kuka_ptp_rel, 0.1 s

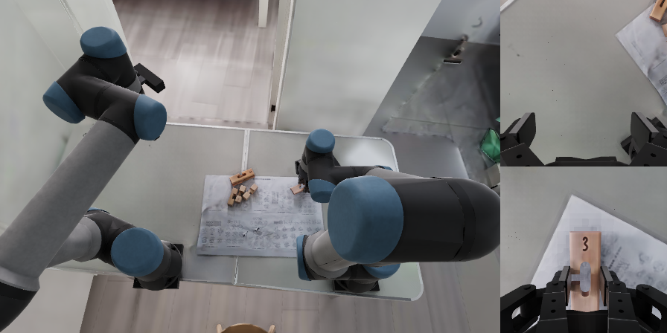R joints -179 -95 151 -146 -90 65, 282 -171 35, 0 1 -100, -90 -44 0, 26. L joints -204 -118 117 -89 -89 17, 322 318 321, 0 1 -100, -65 -76 -1, 85. Camera -170 16 1008, 47 1 -88, 1 -100 0

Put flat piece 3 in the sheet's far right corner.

R: PTP_REL {A1 0.03, A2 0.04, A3 -0.05, A4 0.01, A5 0.00, A6 0.03}
R: GRIP(0.0)
